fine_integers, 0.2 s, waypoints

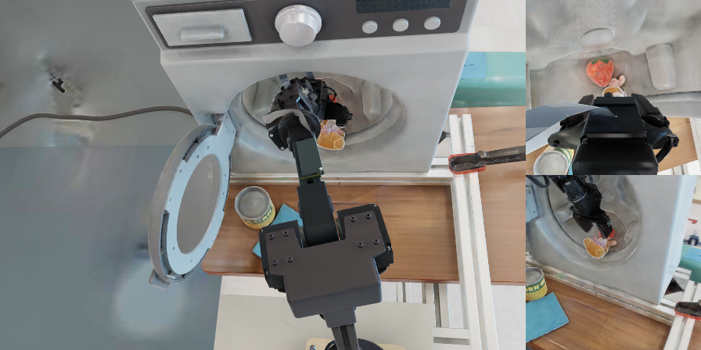R 379 61 163, 36 -18 -92, -17 -98 12, 46. Camera 0 -1 814, 38 21 -90, 10 -98 -18
37927,6085,16288,29265,-2190,5722,4620

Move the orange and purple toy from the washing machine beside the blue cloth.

37983,6317,16158,29202,-1982,5703,4620
